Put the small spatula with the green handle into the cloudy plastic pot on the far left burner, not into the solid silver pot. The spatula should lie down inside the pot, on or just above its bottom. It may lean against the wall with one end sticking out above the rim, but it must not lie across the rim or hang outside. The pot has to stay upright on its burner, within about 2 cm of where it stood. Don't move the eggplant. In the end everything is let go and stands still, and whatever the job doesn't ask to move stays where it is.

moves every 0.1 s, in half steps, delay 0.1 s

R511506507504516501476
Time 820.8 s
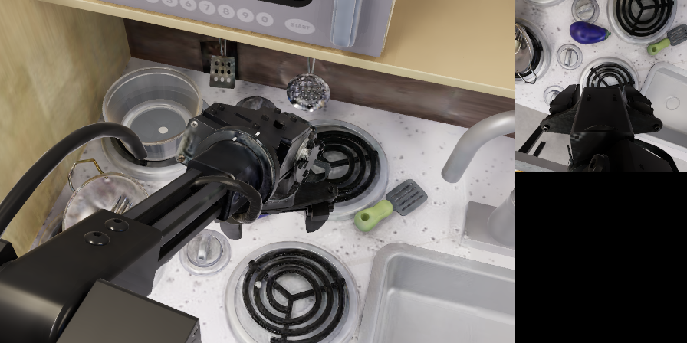C556 R503635328499598519400501492056

R521512509505532503476
R535522516505538505487
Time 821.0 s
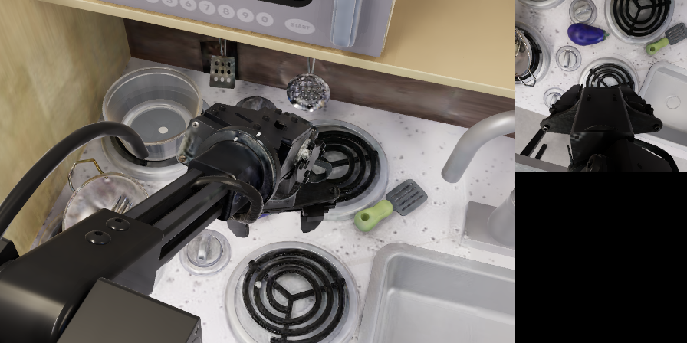C556 R505636328501598520400501501035

R544526523507540506500
R549528526507542506500
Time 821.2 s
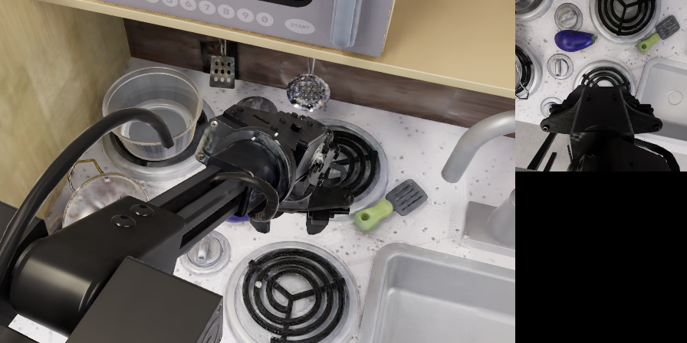C556 R510638331503597522401499514034

R548528524507540506500
R548530524507540506500
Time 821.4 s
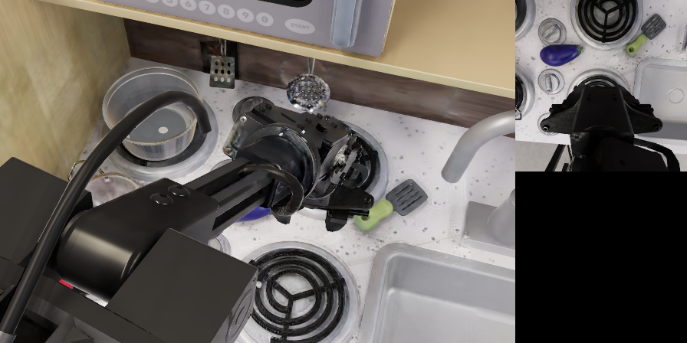C556 R515641334504597524404498527034

R548532524507540506500
R548534524507540504500
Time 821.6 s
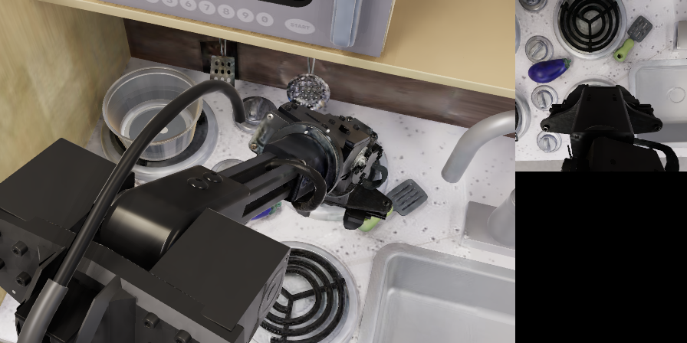C556 R520644337507596526408496540034

R546534523507540506500
R541536520507538506500
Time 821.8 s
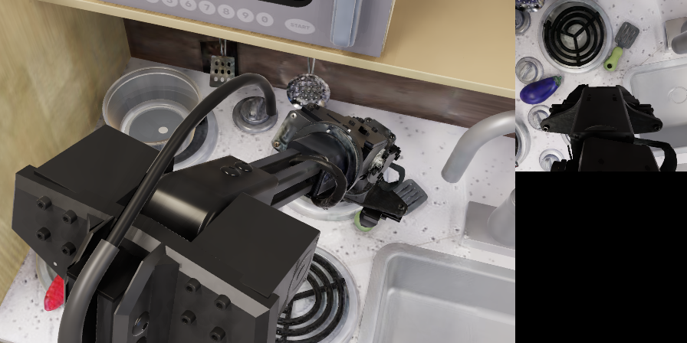C556 R525647339509596528415493552034

R537534519507534504500
R526528510503524503500
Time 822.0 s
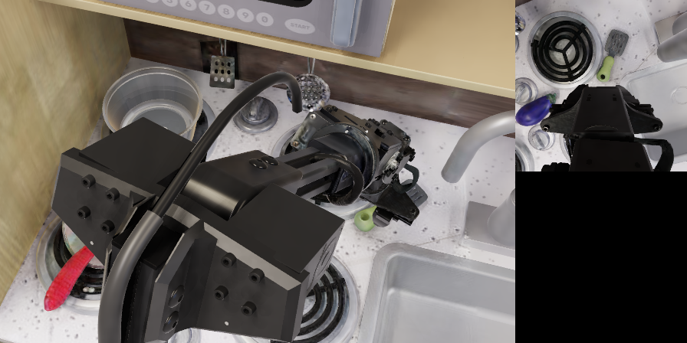C556 R529650341511595529422490562034

R519524508503522503500
R517522506505524503500
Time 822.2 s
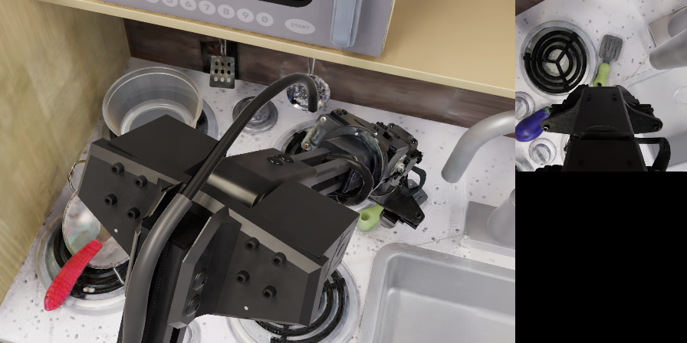C556 R531652343513595530427489567034

R513520505503522503500
R512516503501518502500
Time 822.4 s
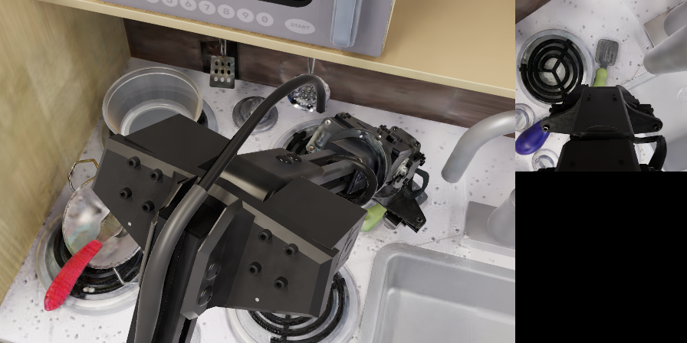C556 R533654343515594530432488572034

R508514502503520503500
R504514501505524503500
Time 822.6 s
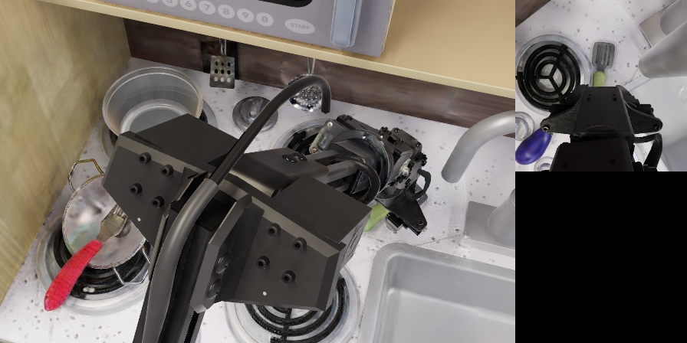C556 R534655344516594530437486576034

R504516501505524503500
R502512500503516503500
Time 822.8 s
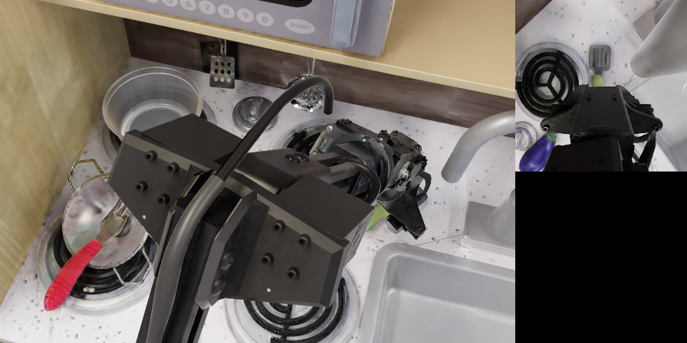C556 R535657344518593530444484581034

R500510498500506502500
R498508500
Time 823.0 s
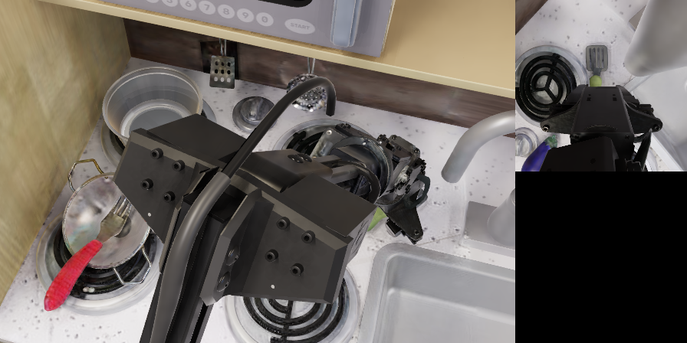C556 R535658344518594530445484582034

R498506500
R498504500
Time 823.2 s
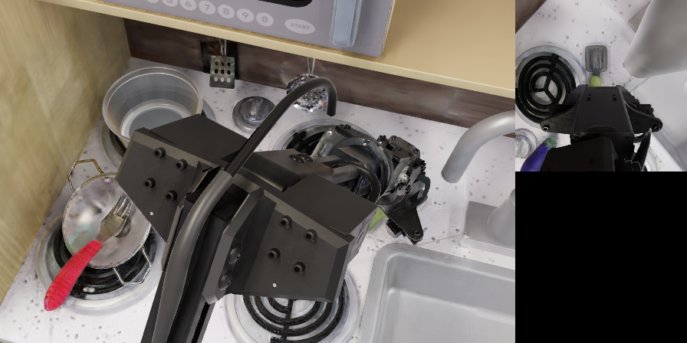C556 R535658344518594530445485582034

hold
hold
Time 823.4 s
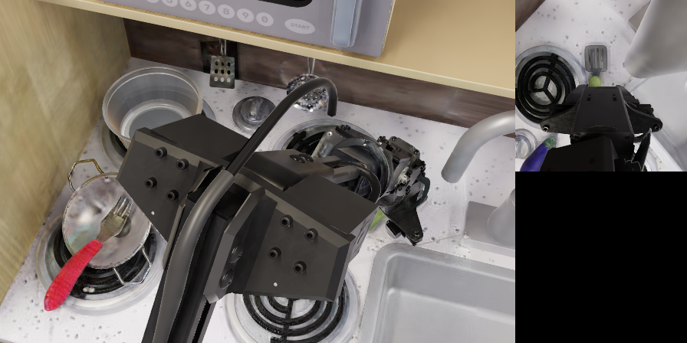C556 R535658344518594530445485582034

hold
hold
hold
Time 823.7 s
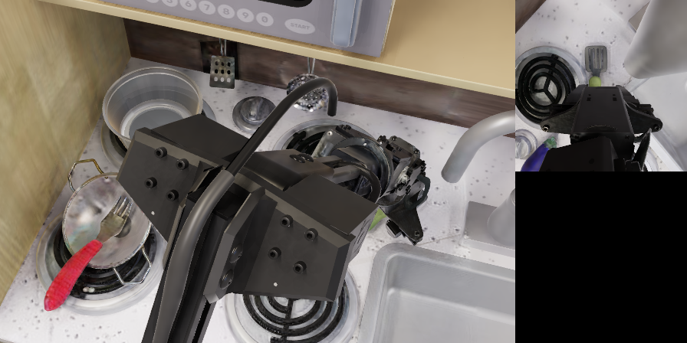C556 R535658344518594530446484583034

hold
hold
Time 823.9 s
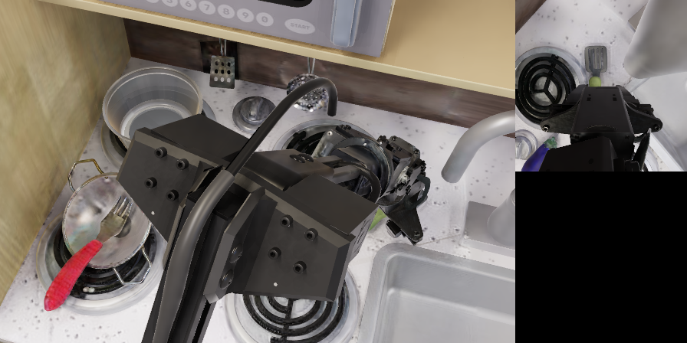C556 R535658344518594530446484583034

R501506504
R502510509
R502514509
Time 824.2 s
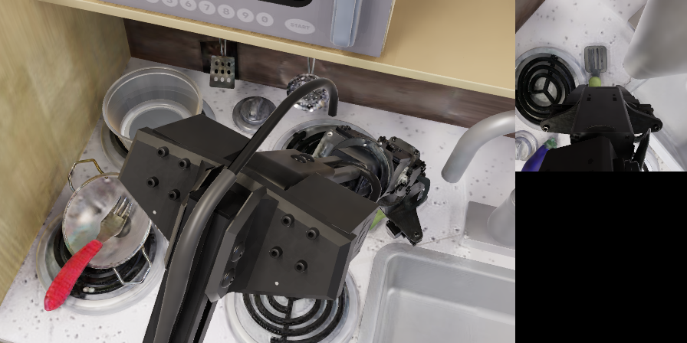C556 R535659344518594529447484583034

R504514509
R503514507
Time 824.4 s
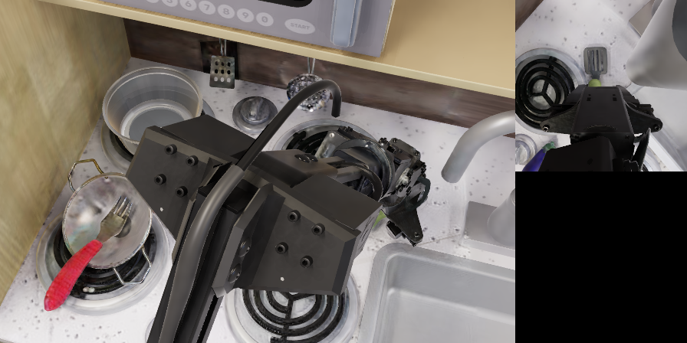C556 R536661345518594530447484583034

R503512505
R503510505500500498488
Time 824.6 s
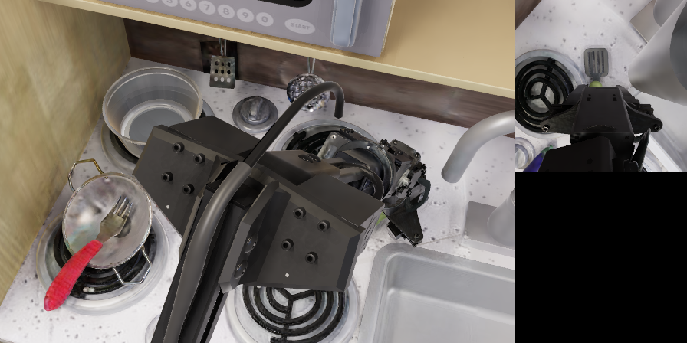C556 R536662345518594529447484583034

R501510504500500498488
R500504502500500500478
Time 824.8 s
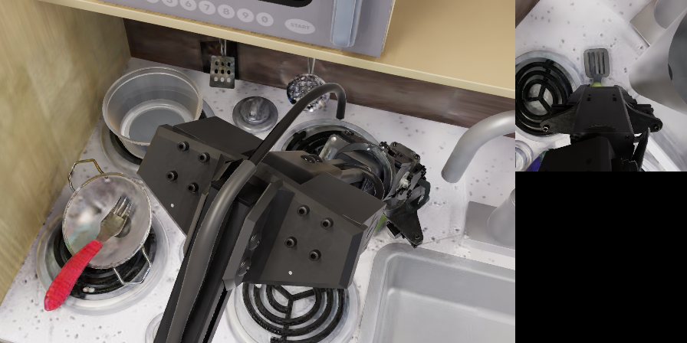C556 R537663345519594529447484584023

R498500501500498500483
R498500501500498500489
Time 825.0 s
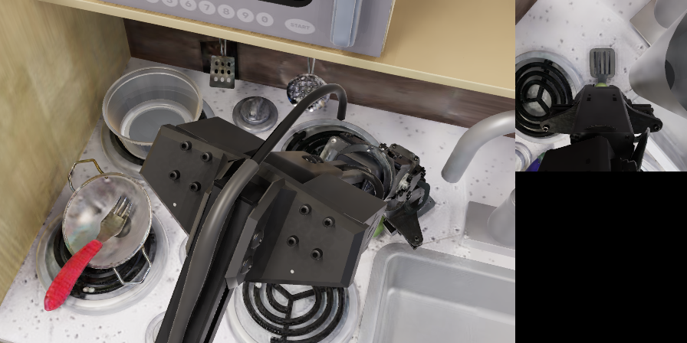C556 R537663345519594529447484584018

R500500502502500500489
R500500502502500500489
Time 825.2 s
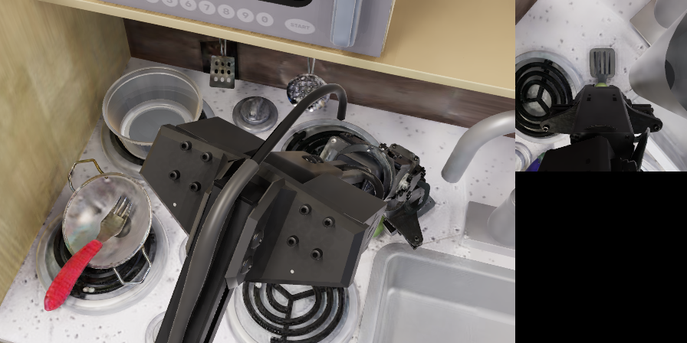C556 R537663345519594530447484583018

R496484499
R495470497
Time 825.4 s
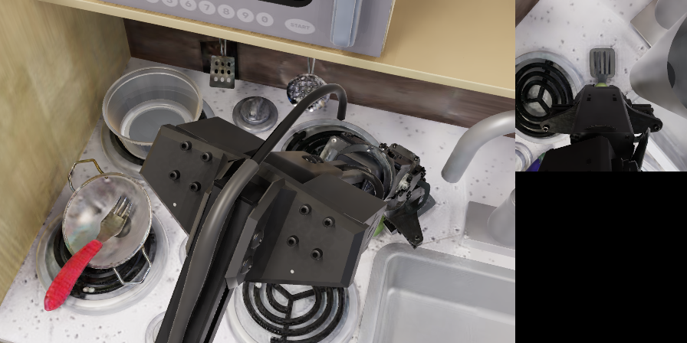C556 R537663346519593530447484583018

R473454502501486496490
R454434514507472489490
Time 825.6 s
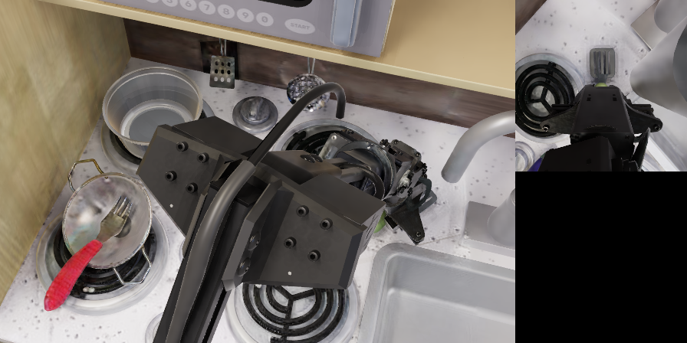C556 R536659347520592532445483582018

R463458510506480493490
R483484504502492499490
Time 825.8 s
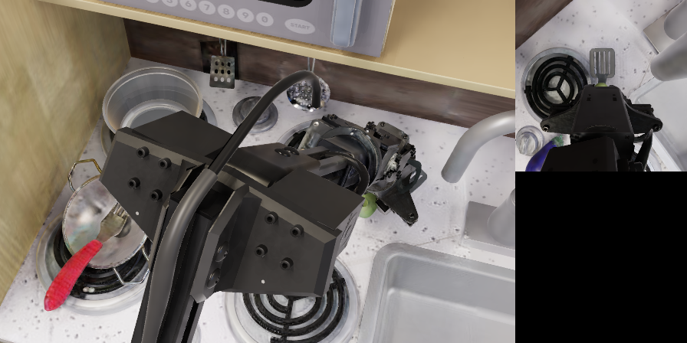C556 R531653349520591536436484575018

R497498497
hold
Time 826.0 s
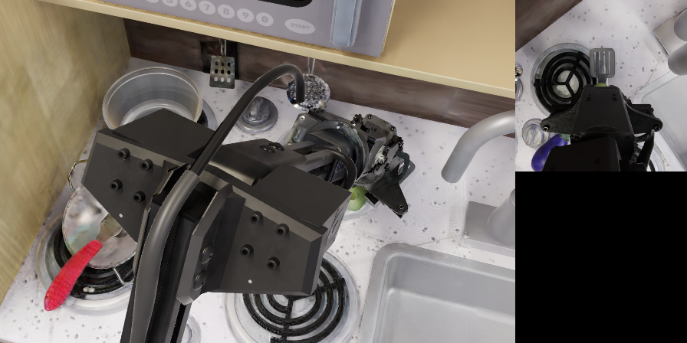C556 R530653349519591536435484575018

hold
R478490505502486499490
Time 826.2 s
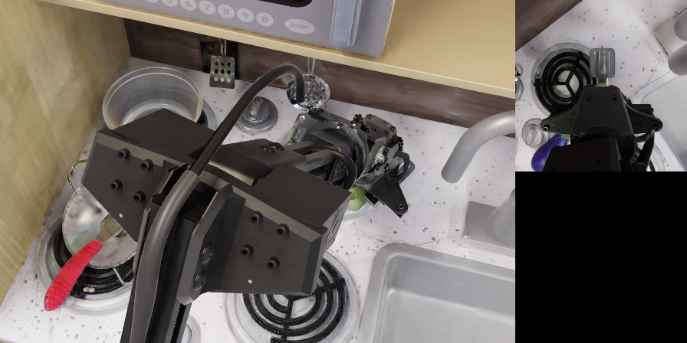C556 R530654349519591536436484575018

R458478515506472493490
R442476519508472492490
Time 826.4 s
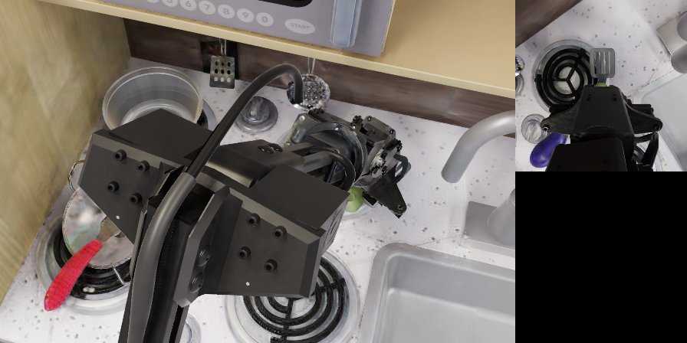C556 R528652349518590539429485569011

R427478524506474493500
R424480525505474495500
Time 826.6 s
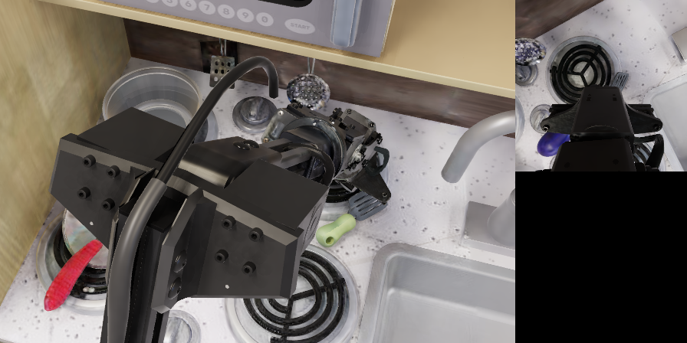C556 R521650352516589542423485562004

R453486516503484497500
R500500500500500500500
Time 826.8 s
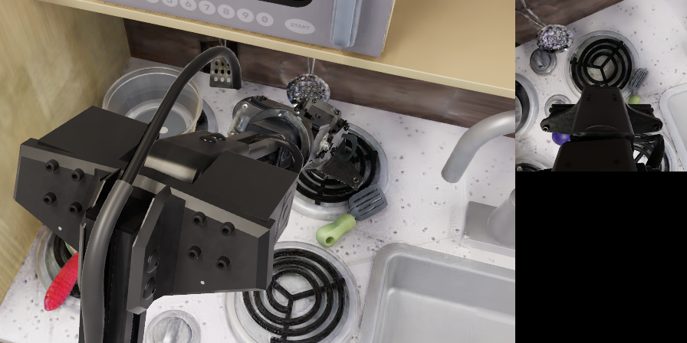C556 R515648354515588545418485556004

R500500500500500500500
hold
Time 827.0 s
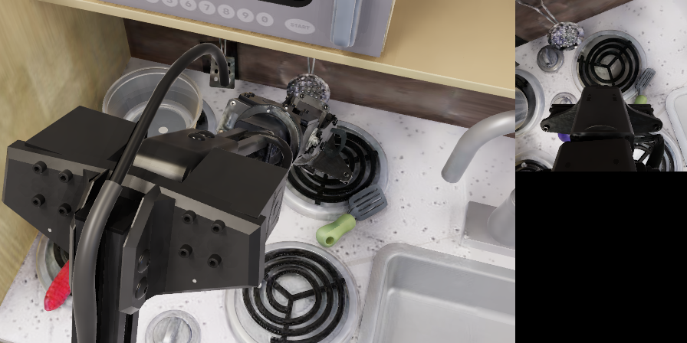C556 R515648354515588544419485557004

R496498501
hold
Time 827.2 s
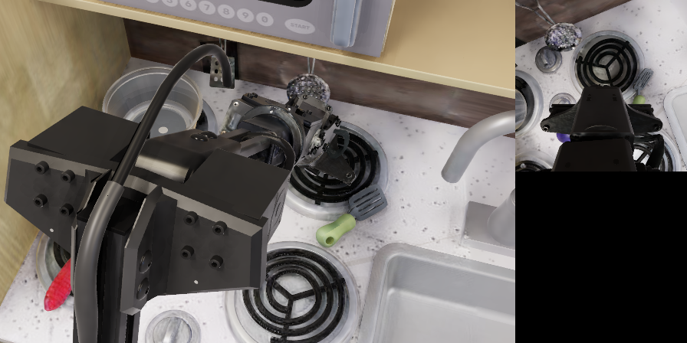C556 R515648354515588544419485557004

R515506481496512509528
R527512463490524518528
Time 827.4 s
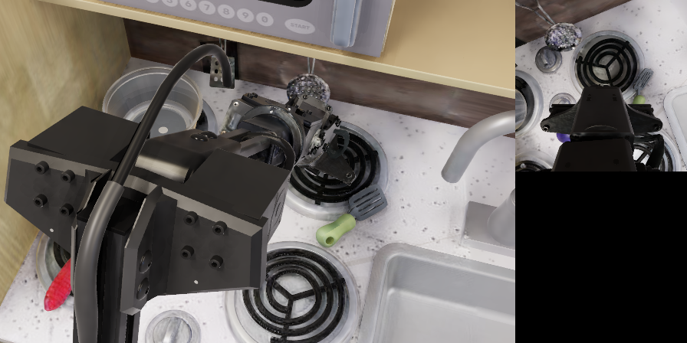C556 R515648354514588545420483558014

R534518452487526520517
R533520456490522516500
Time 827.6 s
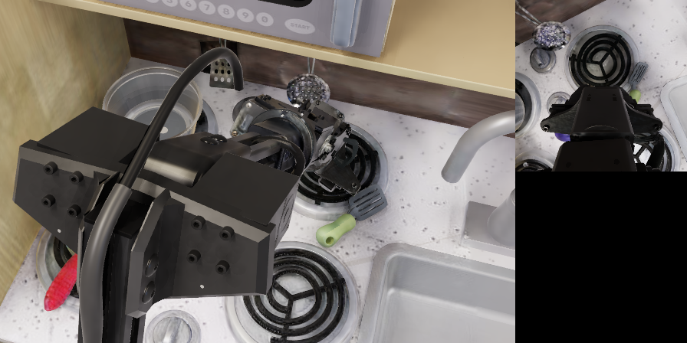C556 R519650349512591540427481566030

R525522463491518514500
R519518472493512511500
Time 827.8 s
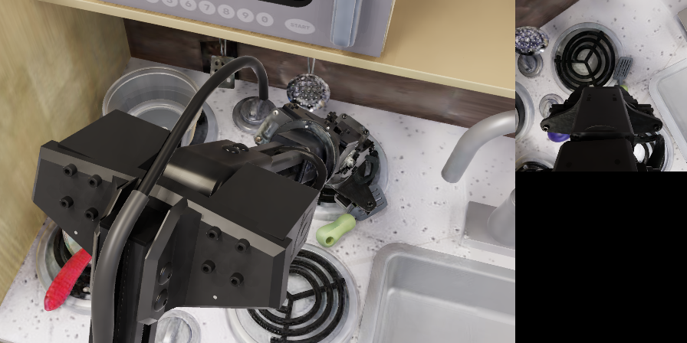C556 R522650346511592538432479571031

R514518477493514513500
R507524479491514514500
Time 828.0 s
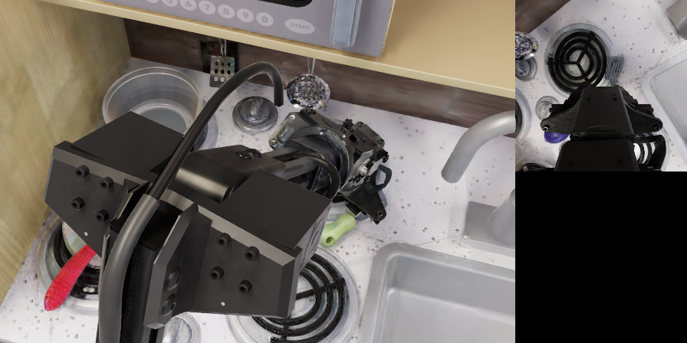C556 R524651344510593536435478573031

R503522486491512512500
R503518488491512510500
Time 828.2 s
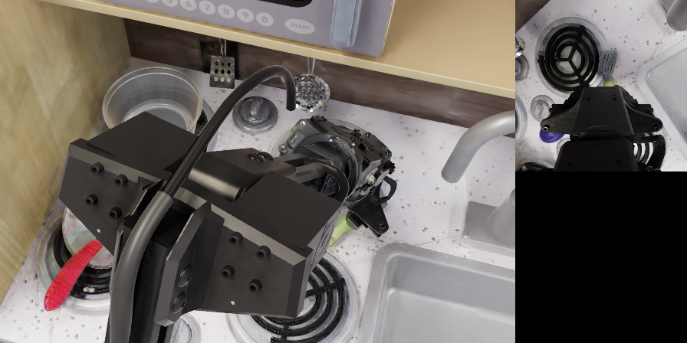C556 R524654342507594533440478577031

R505516489494510509500
R504518491497506505500
